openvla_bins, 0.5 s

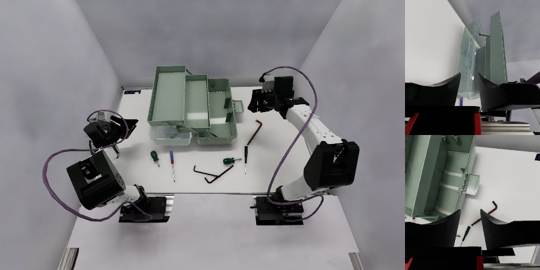R 250 -140 832, -34 -29 90, 94 -18 30, 50. L -337 -57 845, 24 -68 70, 51 -53 -68, 44. Camera 854, -2 -51 -86

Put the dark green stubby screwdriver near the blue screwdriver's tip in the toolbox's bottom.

127 163 107 124 108 85 157 143 163 98 111 94 158 138
